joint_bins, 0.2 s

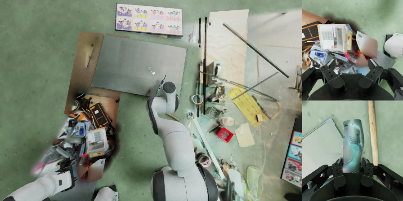R joints -10 27 -5 -114 3 142 87, 597 -401 92, 1 -1 -100, -52 85 -1, 50. L joints -1 -40 -1 -153 -1 112 46, 327 236 311, -2 0 -100, -100 4 2, 85. Camera 468 -257 1044, 14 -4 -99, -30 -95 0

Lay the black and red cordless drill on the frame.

124 141 128 151 129 117 121 31 128 128 128 128 128 128 128 255
